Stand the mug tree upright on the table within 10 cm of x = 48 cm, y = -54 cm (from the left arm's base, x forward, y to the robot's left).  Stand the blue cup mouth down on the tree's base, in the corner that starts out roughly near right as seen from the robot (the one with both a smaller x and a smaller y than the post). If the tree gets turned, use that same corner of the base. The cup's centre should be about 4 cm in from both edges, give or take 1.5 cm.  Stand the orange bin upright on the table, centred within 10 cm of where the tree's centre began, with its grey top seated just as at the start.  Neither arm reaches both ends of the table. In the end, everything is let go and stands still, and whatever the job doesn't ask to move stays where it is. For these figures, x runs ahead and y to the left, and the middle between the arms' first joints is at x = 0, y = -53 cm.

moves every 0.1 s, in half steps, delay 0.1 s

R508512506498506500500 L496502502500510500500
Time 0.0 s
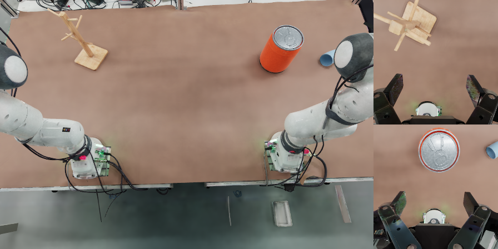C571 R628660447500600491600500500084e625615338 L365670450502600501600498507084e361615331

R518524510494510500500 L492504504500518500500
R532544519490518500500 L486506508500534500500
R541560527486526502500 L480510511500544500500
R549570535484530502500 L476510515500550500500
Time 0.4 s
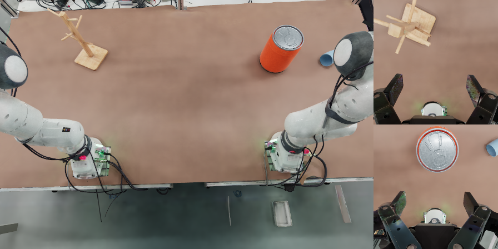C571 R630664448500599488600500497084e625616340 L365671450502600500600498497084e360615331

R549570539484532504500 L474510519500552500500
R547568543486534504500 L475508521502554500500
R543562545486534506500 L475506525502556500500
R539560545486534508500 L475504525502556500500
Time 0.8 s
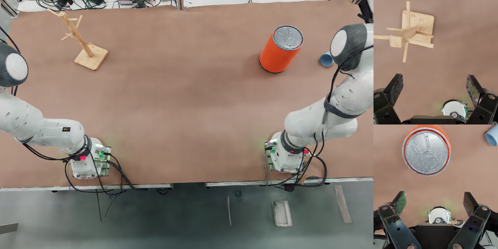C571 R639676452498598479598498482084e627619349 L361673451502600499596498471084e360616332

R539558545486534510500 L475504527502556500500
R539558543486536510500 L475504527502556500500
R539558543484536510500 L475504527502556500500
R537560541484534510500 L475504527502556500500
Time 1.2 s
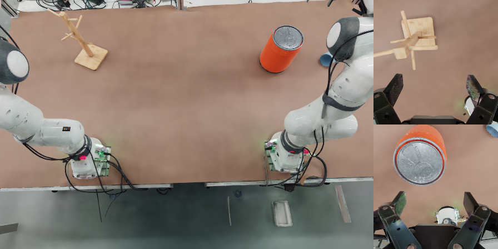C571 R646687457492596473594499467084e630624359 L358675453502600498584498446084e360616335

R535562541484534512500 L475504527502556500500
R533564541486532512500 L473502529502554500500
R533566541486532512500 L473502529502554500500
R531566537486532512500 L473504529504556500500
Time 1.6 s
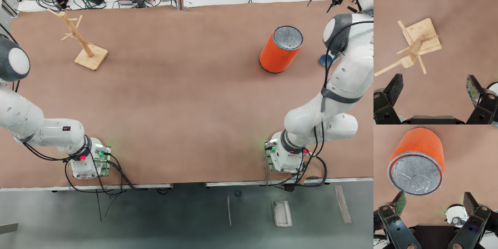C571 R653699461484593468588499453084e634632370 L355677455501600498566497425084e359617337

R527568537486532512500 L473504527504556500500
R523568533488530512500 L473504527504556500500
R521568531488530512500 L473504525502556500500
R513550524490524510500 L473504525502556500500
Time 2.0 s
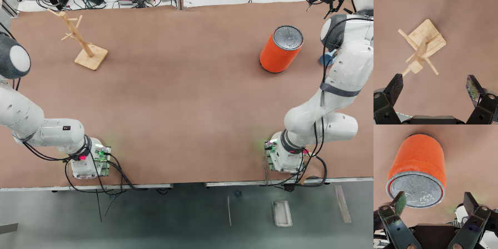C571 R658711465475590464581499441084e639641378 L352678457501600498542498409084e359618339

R507530520494518508500 L473504527502556502500
R500508516496512506500 L473504527502556502500
R494492514498508504500 L473504527504556502500
R492484510500506504500 L473508527504556502500
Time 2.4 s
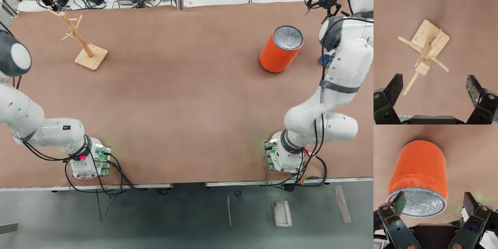C571 R661719467470588463577499436084e642648382 L349680458501600498515498401084e358619341

R492482508500506504500 L471514527502556502500
R492486508500506504500 L471522525502556502500
R492488506500506504500 L473528525502554502500
R496490506 L479522521502540502500
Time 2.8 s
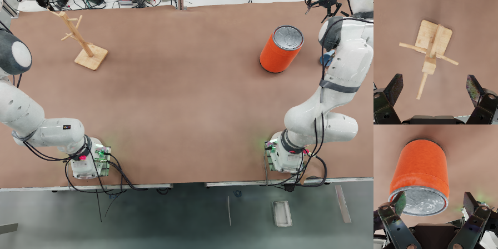C571 R660717467469588463576499435084e643648382 L346683460501600499488499401084e357620343

R498496504 L484522518502532502500
L488520514502526502500
L490520512502524502500
L490520510502522502500
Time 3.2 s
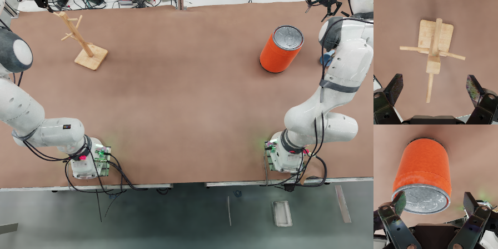C571 R659716468468587464575500434084e643649383 L344687463501600499472499404084e357620345

L490520508502522502500
L490514506502516502500
L490512506502516502500
L490514506502516502500
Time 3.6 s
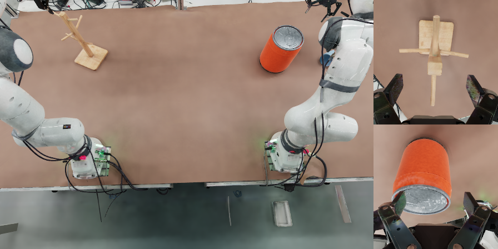C571 R659717468468587464575500434084e643649383 L343689463501600499464499407084e357621345

L492510506502514502500
L492508504502510502500
L494504504502506502500
L494502504
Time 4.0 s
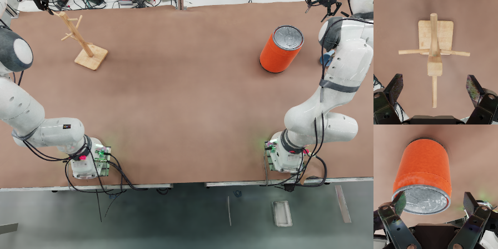C571 R659717468468587464575500434084e643649383 L343691463501600499460499408084e356621345

L494500504
L494500504
L494500502
L494500500
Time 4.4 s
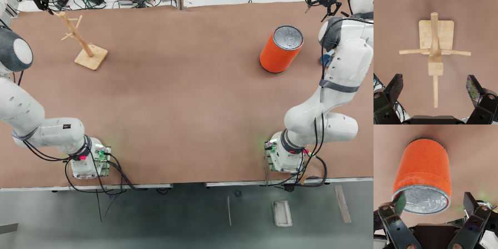C571 R659717468468587464575500434084e643649383 L343691464501600499459500409084e356621345

hold
hold
hold
hold
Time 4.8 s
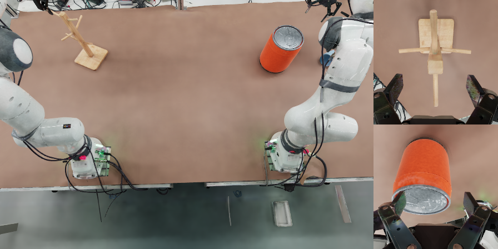C571 R659717468468587464575500434084e643649383 L342691464500600499458500409084e356621345

hold
R502514500498502502500 L500514498
R504530502496506504500 L500528498
R508560504492512508500 L502548498
R512588506490518510500 L502562498
R516602508490520512500 L502566496
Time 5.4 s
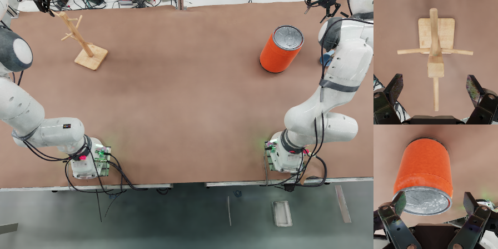C571 R659720468465586463573500431084e644651384 L342695464500600500458500409084e356621345

R514610510490520512500 L500558496
R512610514492520512500 L500546498
R508604516494518510500 L500534500
R502602516496516510500 L500520502500500500460
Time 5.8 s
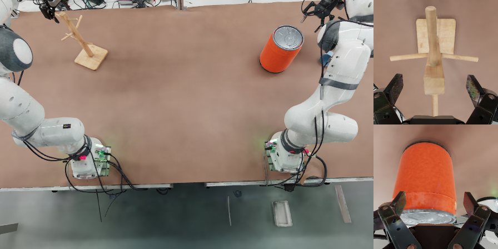C571 R660734467456581461566499425084e647658387 L342704463500600500458499409084e356621345

R496602516496516510500 L500510504500500500460
R494600512496516510500 L500504504500500500460
R490602508496516510500 L498502504500500500460
R488604506496514510500 L498502504500500500460
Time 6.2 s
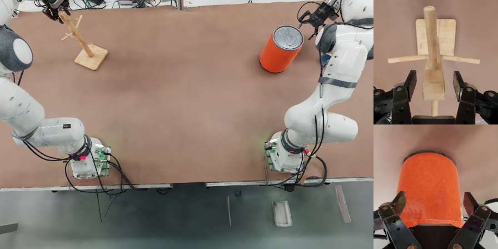C571 R659748467450577461560499420084e650665389 L342705463500600500458500409046e356621345

R486602502496514512500 L498502504500500500460
R484592502498512510500 L498502502500500500474
R486584500498512510500 L498502502500500500473
R490556502500510506500 L498502502500500500473
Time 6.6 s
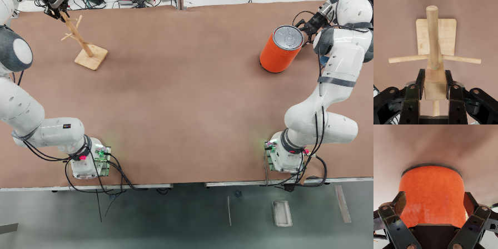C571 R657762466444573461556499417084e652671391 L342705464500600500458500409027e356621345

R494534504502506504500
R498516508502504502500 L498498502
R498508508 L498494502
R498506508 L498478502
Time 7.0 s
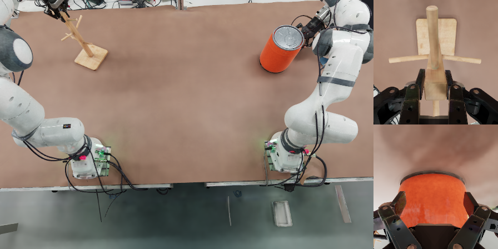C571 R656767465442572461554498416084e652674391 L342705464500600500458500409027e356621345

R500506508 L498464502
R500506506 L498462502
R502506504 L498452502
R502506502 L500448500
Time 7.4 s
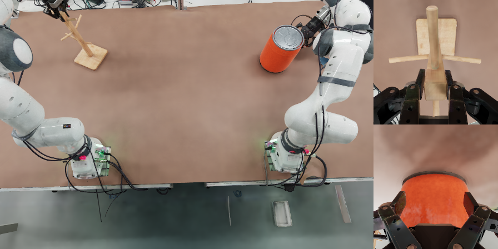C571 R656767466441572463553500415084e653674391 L342705464500600500458500409027e356621345

R500506500 L502446500
R500506500 L502448498
R500504500 L504448498
R500502500 L504456498
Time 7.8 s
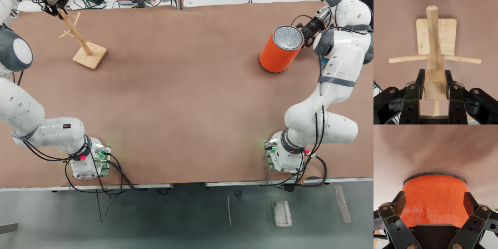C571 R656767466441572463553500415084e653674391 L342701464500600500458500409027e356621345

L504456496
L504454496
L504458496
L504462496
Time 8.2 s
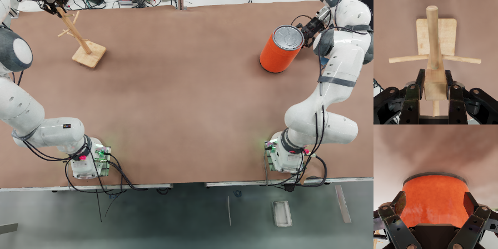C571 R656768466441572463553500415084e653674391 L342699464500600500458500409027e356621345

L504466496
L504470496
L504474496
L504482496
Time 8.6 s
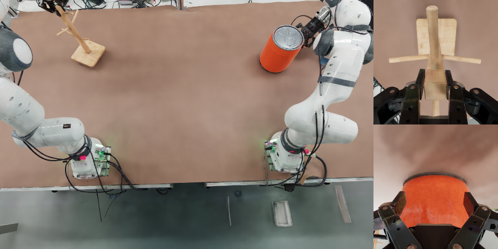C571 R656768466441572463553500415084e653674391 L342696464500600500458500409027e356621345

L504490496
L502496496
L502500496
L500500496
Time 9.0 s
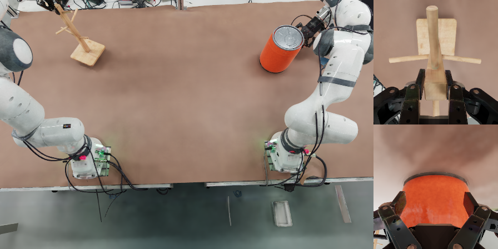C571 R656768467441572463553500415084e653674391 L342694464500600500458500409027e356621345

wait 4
R502502498
R502502498 L502502496
R502502498 L500502496
L500502496
L500502498
hold
hold
hold
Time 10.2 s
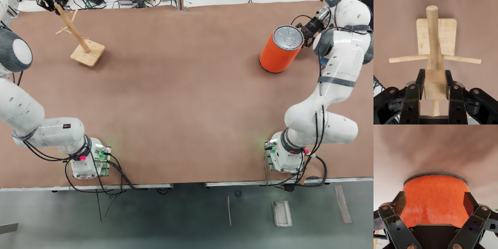C571 R656768467441572463553500415084e653674391 L342694464500600500458499409027e356621345

hold
R490504492 L510500502500496500490
R478510483 L520500503500492500490
R461516473 L550500501500486500490
R447520461 L574498500500478500490
R451508461 L570498498500482500490
R451492457 L578498498500480500490
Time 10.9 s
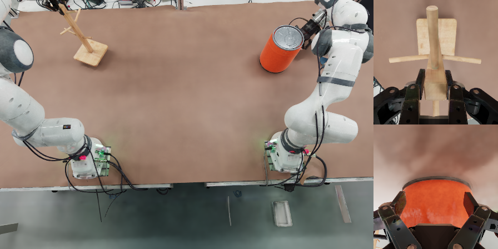C571 R652772465442572462553498415084e651673391 L349694464500600499463499407027e358620345

R455480457 L580498496500478500490
R455478455 L584498496502474500490
R441478446504498504500 L590498494502474500490
R426480438504496506500 L594498494502472500490
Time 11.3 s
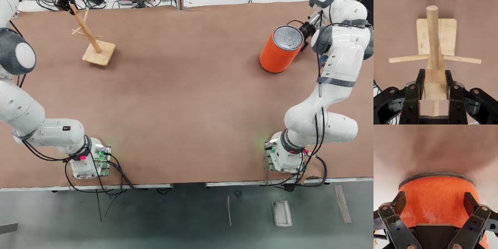C571 R647773462443573461553497415084e647667391 L361694463500600499473499404027e360620344

R410482432504496506500 L594498496502474500490
R398482425504496506500 L594498498502474500490
R392482421504496506500 L594500498502474500490
R390480417504498508500 L592500498502472500490
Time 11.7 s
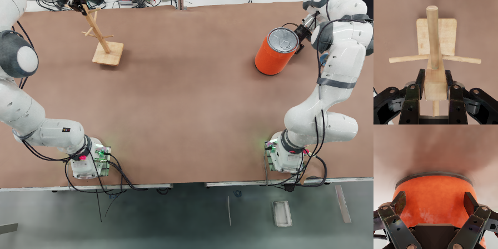C571 R638773457445573460556497417084e642659388 L376694461500600499485499401027e363620343

R390480415504498508500 L592500498502472500490
R392478415504500508500 L592500498502474500490
R394478417504502510500 L592500500502474500490
R392480417504502510500 L594500500502474498490
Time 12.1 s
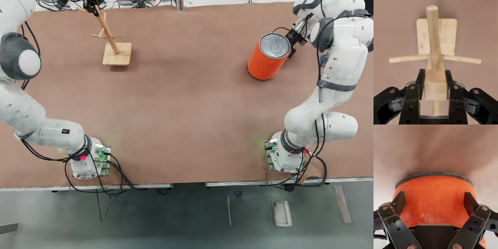C571 R626773449447573458558496419084e636650385 L391693459499600499498499400027e366620343

R392480415504504510500 L596502502502474498490
R392482415504504508500 L596502506502474498490
R392482415506506508500 L596502508502474498490
R394480413504506508500 L598502510502474498490
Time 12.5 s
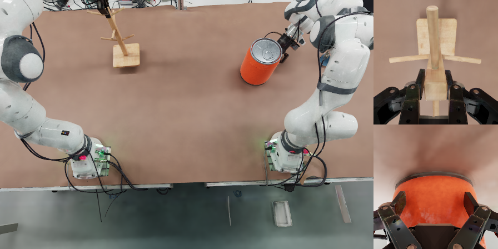C571 R613773440446573457559496419084e632644381 L404693456499600499511499401027e368620342

R396478413504506508500 L600504515500474498490
R398478413504508506500 L602506517500476498490
R398478413504510506500 L604506517500476498490
R400478413504512506500 L604508515500476498490
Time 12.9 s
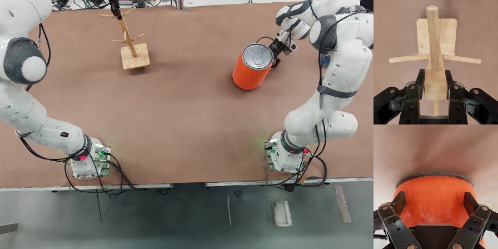C571 R601773432446573458559498419084e627638377 L418693453500600500522500403027e371620342

R402478411502512504500 L604506513500476498490
R404480410502514504500 L604506509498474498490
R406480410502514502500 L604506509498476498490
R404480410502518502500 L604506507498476500490
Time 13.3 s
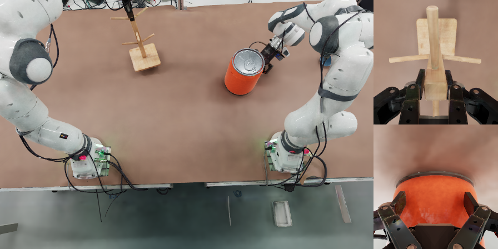C571 R588773424444572460557499418084e624634372 L433693451500600501533501406027e375622345

R406480410500518502500 L604506505498476500490
R408480410500520502500 L602506503496476500490
R410480410500520500500 L604506501496476498490
R412480412500522500500 L604506501496476498490
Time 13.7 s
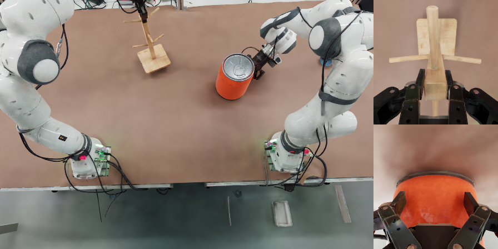C571 R575773415441572463552500415084e620630367 L447693448499600501543501410027e380624347

R416480412502522500500 L602508503496476498490
R416482414502522498500 L604508501496476498490
R418482414502522498500 L604510499496476498490
R422482416500522498500 L604510499498476498490
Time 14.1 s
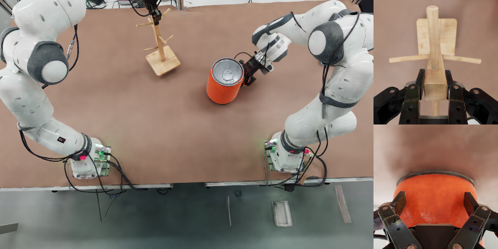C571 R562773407437571468545500411084e616627362 L461693444500600501553501415027e386627350

R422484418500522498500 L600510499498478498490
R424484422500524496500 L594510498496480498490
R426486424500524496500 L588510500496482498490
R424486428500522496500 L572518504496484498490
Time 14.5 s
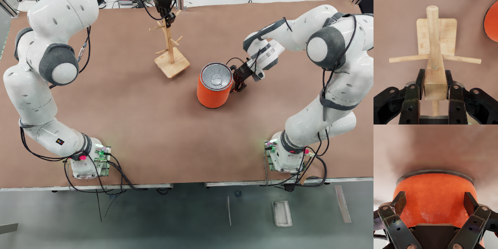C571 R548772400434571474537500407084e612625358 L474694440500600501561501421027e392631352

R426486430500522496500 L560526510496486498490
R428486432500522496500 L550532511496488498490
R428486436502522496500 L536538513496490500490
R429488440502520496500 L526540515496492500490
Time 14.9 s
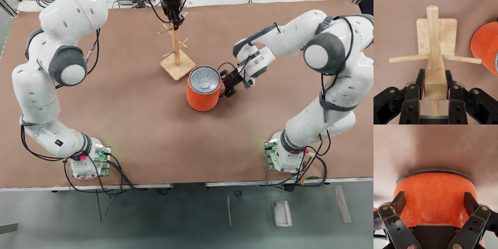C571 R534772393432570480528499404084e607624355 L482696439500600501565501424027e396635354

R431488444502518496500 L520542515498494498490
R427490450502516496500 L516536516
R423492456504516496500 L516532518
R421496460502516496500 L512530516
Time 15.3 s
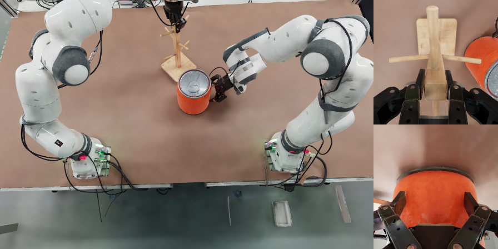C571 R521771387431571485520499402084e602624352 L483700439499600500566501425027e398637355

R419502464502516496500 L510526514
R417508468502514496500 L510524514
R419512472502514496500 L508522514
R417516474500512496500 L508518514
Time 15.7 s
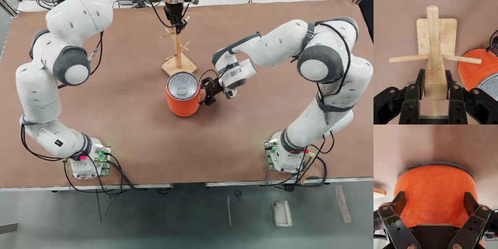C571 R507768383430571491513500401084e597625351 L483702439499600500566501425027e398637355

R415518476500512496500 L508516514
R415520478500512496500 L508514514
R415520478500510496500 L508514514
R412520480502510496500 L508514514
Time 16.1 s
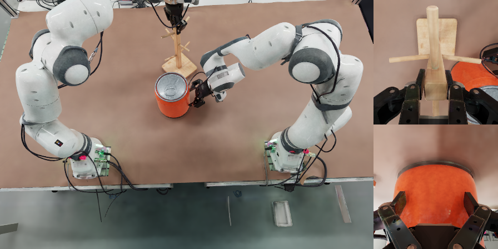C571 R493768380429571494508499400084e590629352 L484703439499600500566501425027e398637355

R414520482502510496500 L506512510
R420518484502508494500 L506506506
R430518486500508494500 L506500502
R444518489500508494500 L506494500
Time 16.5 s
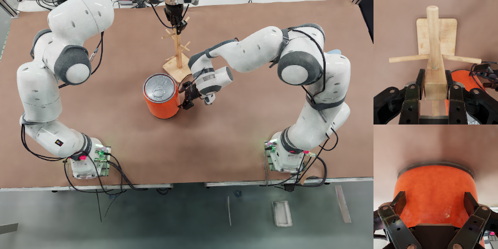C571 R479768378429571497505500400084e583634353 L484705441500600500567500426027e398638356

R456518491500508496500 L506492500
R468516491500508496500 L504494500
R480514491500506494500
R486512492500504494500
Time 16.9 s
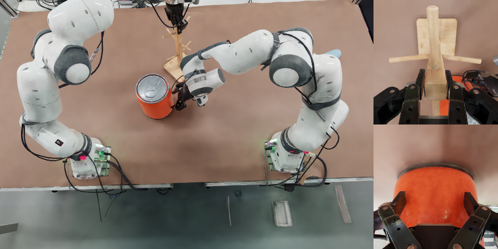C571 R471769378429570498502500400084e578638354 L485704441501600500567500426027e398638356

R488510492500504494500 L498502500
R490510490500504496500 L496502498
R490510488498504496500
R490510488498506496500 L496500498
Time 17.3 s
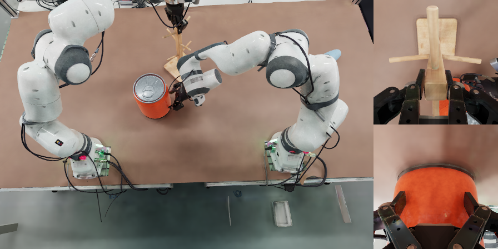C571 R467769378429570499502501400084e576640354 L485705441501600500567500426027e398638357

R494512488498506494500 L496498498
R500512488498504494500
R504512488498504494500
R508510488498504494500
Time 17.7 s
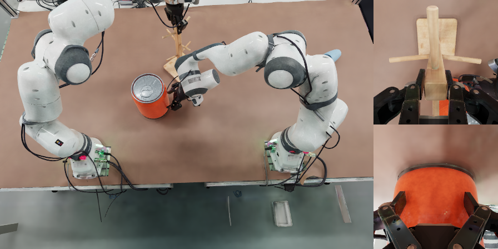C571 R465769378429570499502501400084e575641354 L484705441500600500567500426027e398638357

R510510486498504494500
R510510486498504494500
R510508488498504496500
R508504490
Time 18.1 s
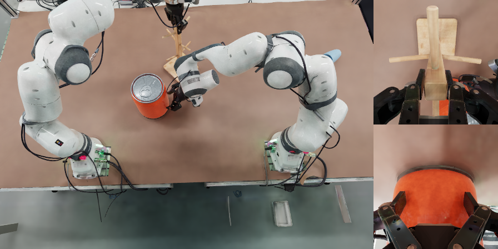C571 R465770378430571500500500400084e574641354 L484705441500600500567500426027e398638357

R508502496
R506500498
R506500500
R506498500
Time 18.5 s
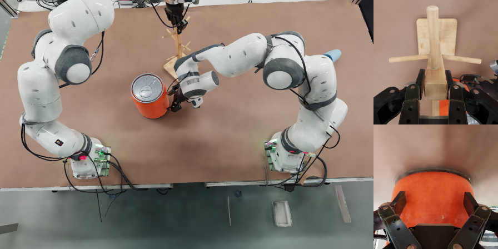C571 R466771377431572500499499400084e574641354 L484705441500600500567500426027e398638357

R504498502
R504498502
R504498502
R504498502
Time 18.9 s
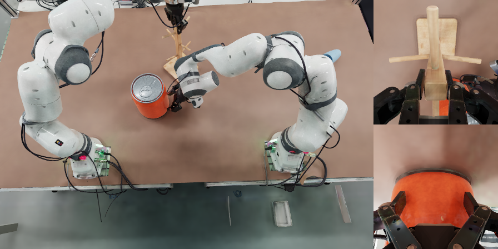C571 R466771377431572500500500400084e574641354 L484705441500600500567500426027e398638357

R504498500
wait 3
R500496498
R500496500
R528484499 L500504500
R556472499 L500506498
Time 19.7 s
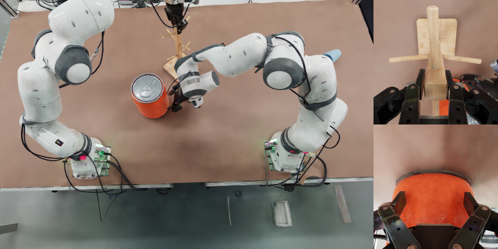C571 R467771377431572500500500400084e574641354 L484705441500600500567500426027e398638357

R556470499 L500506498
R570458502 L500506498500500500540
R578452500 L500506500500500500540
R586450496 L500506500500500500540
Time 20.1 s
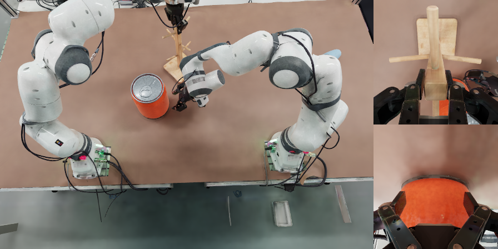C571 R474769378432573501499500400084e579637352 L484705441500600500567500426031e398638357

R594448498 L500508500500500500540
R598448500498496502500 L500508500500500500535
R598450502 L500510500500500500523
R598454506498494500500 L500498500500500500511
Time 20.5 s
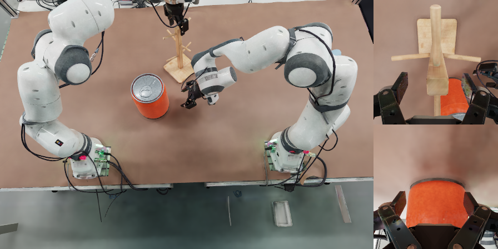C571 R487764379431573501499501400084e588629349 L484704441500600500567500426078e398638357

R596456508498494498500 L500486500
R594458508496492498500 L500474500
R592460512496492498500 L500446498
R592462516496492498500 L498420496
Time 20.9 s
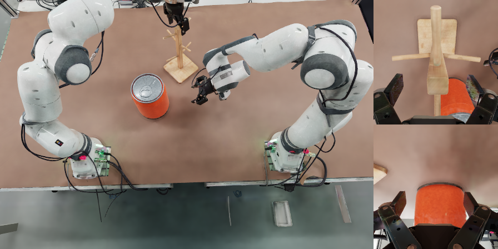C571 R501760383432574500501501400084e597622344 L485703441501600500567500426083e398638356

R592464520498492496500 L498404496498502502500
R591464524498492496500 L500412482498508504500
R589466526498492496500 L503430470496516504500
R589466526496492496500 L507452460496522504500
